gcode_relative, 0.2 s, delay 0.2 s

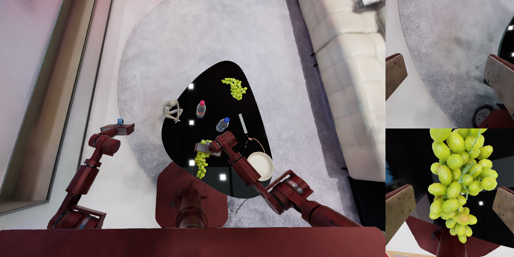R 338 -84 135, 2 7 -100, -23 -97 -7, 74. L 494 408 195, 48 1 -88, 0 -100 -1, 74. Base. Head 0 76. Camera 271 -1 995, 25 -1 -97, 0 -100 1

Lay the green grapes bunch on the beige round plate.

T1 G91 G1 X-8.9 Y4.2 Z-2.6 A-1.7 B0.1 C-0.1 S74.0
